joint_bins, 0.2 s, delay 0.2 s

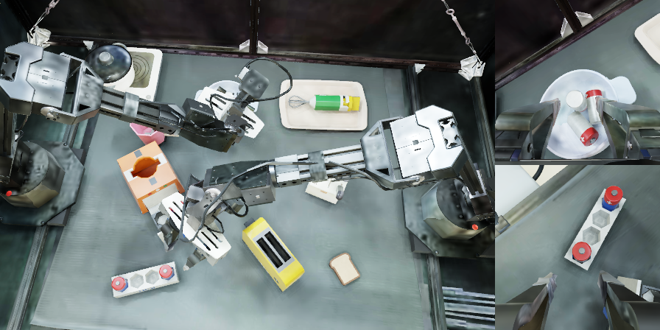R joints 7 35 -18 24 52 128, -155 110 88, -37 32 -87, 67 75 -1, 42. L joints 6 29 7 62 65 -87, 224 39 84, 81 0 -58, -30 -86 -41, 38. Camera -305 -25 877, 41 1 -91, 7 -100 2

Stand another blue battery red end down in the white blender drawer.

129 132 126 128 126 128 180 128 128 128 128 128 128 164
